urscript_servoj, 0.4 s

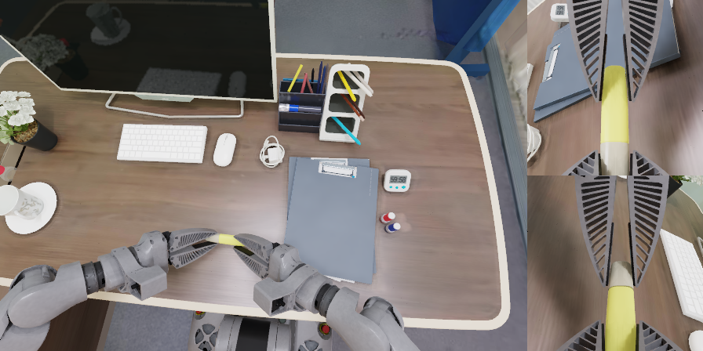R joints -45 -37 -47 -79 2 8 45, 389 38 117, 36 79 -50, 82 -1 58, 23. L joints 53 47 31 -85 4 -6 -56, 392 113 114, 42 -66 -62, -82 2 -58, 22. Base. Camera 348 -80 787, 31 11 -94, 12 -99 -8
servoj([-0.7809, -0.6411, -0.8286, -1.3723, 0.0387, 0.1399, 0.7886]) # right
rq_move(206) # right
servoj([0.9275, 0.8145, 0.5489, -1.4907, 0.0650, -0.1107, -0.9757]) # left
rq_move(208) # left
set_base([0.000, 0.000, 0.0000])

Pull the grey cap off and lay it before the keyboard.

servoj([-0.7819, -0.6419, -0.8290, -1.3735, 0.0417, 0.1397, 0.7867]) # right
rq_move(237) # right
servoj([0.9281, 0.8308, 0.5375, -1.4577, 0.0413, -0.1651, -0.9845]) # left
rq_move(236) # left
set_base([0.000, 0.000, 0.0001])
